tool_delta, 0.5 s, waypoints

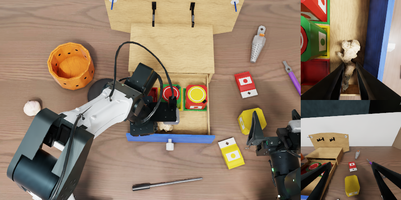R 281 721 229, -4 7 100, 100 3 4, 91. L -9 877 254, 33 95 -1, 4 -3 -100, 29. Camera 915, -2 94 35, 100 2 0

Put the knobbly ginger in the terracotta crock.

R500500500500500500500 L523498442503502501494
